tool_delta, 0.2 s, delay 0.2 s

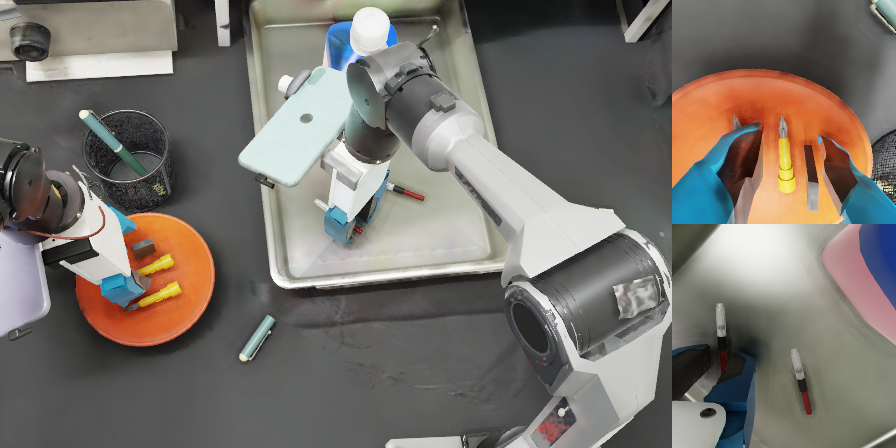R 100 852 329, 0 100 0, 58 0 81, 22. L -149 840 256, 9 99 5, -34 -1 94, 19. Camera 866, 9 93 36, 100 -9 0

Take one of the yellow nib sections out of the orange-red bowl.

R499499505500500500496 L501502504500500500497
